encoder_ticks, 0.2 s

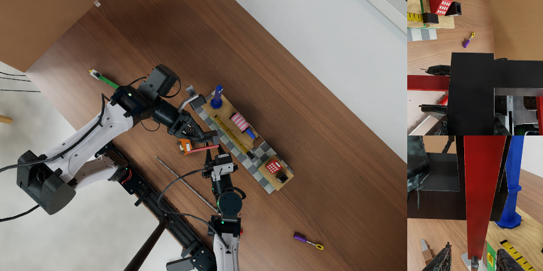R joints 42 90 31 51 -16 1, 287 75 192, 51 85 -14, 85 -53 -6, 28. L joints 5 76 54 -45 70 -11, 276 117 234, 22 -92 -33, -13 -36 92, 24. Camera 236 56 911, 7 8 -99, 72 -69 -1
2521,3069,2398,2624,1861,2056,28,2103,2916,2665,1538,2839,1919,24

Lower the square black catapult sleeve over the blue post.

2523,3085,2413,2629,1874,2072,29,2103,2916,2665,1538,2839,1919,1
